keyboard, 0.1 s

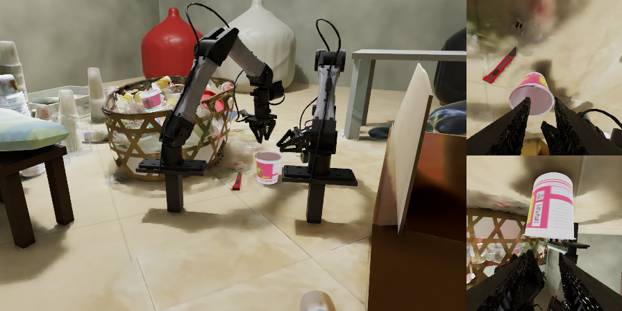R 187 414 1199, -90 43 -5, 9 7 -99, 49. L 120 395 1238, 8 100 3, 75 -8 66, 38. Camera 548, 0 35 94, 100 -1 0

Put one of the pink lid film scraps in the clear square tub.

R> x1 L> x1
